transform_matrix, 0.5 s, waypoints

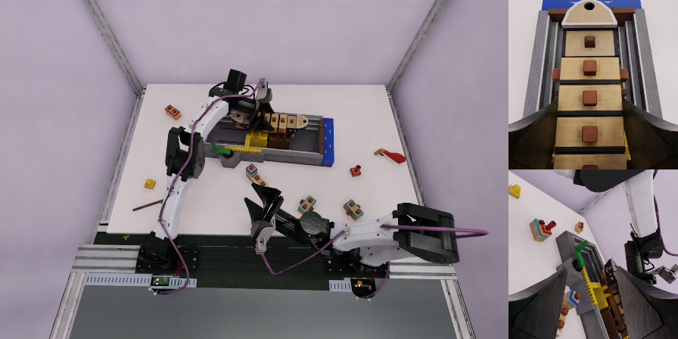R 144 35 213, 47 87 14, 46 -38 80, 54. L 482 -35 125, -9 -94 -34, -99 10 -2, 63. Camera -168 6 935, 48 2 -88, 2 -100 -2
right matrix: -0.751 0.461 0.473 0.144 0.317 -0.375 0.871 0.035 0.579 0.804 0.136 0.213; gripper: 0.054
left matrix: -0.054 -0.995 -0.087 0.482 -0.337 0.100 -0.936 -0.035 0.940 -0.021 -0.340 0.125; gripper: 0.063

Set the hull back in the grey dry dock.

right matrix: -0.751 0.461 0.472 0.144 0.316 -0.377 0.871 0.035 0.579 0.804 0.138 0.213; gripper: 0.053
left matrix: -0.036 -0.995 -0.094 0.483 -0.338 0.101 -0.936 -0.035 0.941 -0.002 -0.340 0.091; gripper: 0.022
